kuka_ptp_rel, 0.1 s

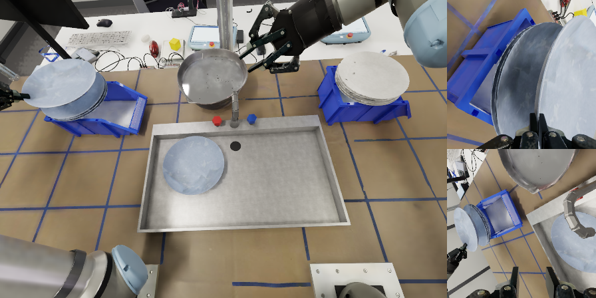R joints 88 -84 89 -103 -41 30, 568 -58 402, 11 75 -66, -44 -56 -71, 31. L joints -39 -119 -73 -90 47 20, 648 684 248, 44 -55 -71, 42 -57 71, 5. Camera 227 -10 687, 41 4 -91, -2 -100 -6

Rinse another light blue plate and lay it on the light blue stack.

L: PTP_REL {A1 -0.09, A2 -0.20, A3 -0.55, A4 0.87, A5 -0.01, A6 -0.13}
L: GRIP(0.3)
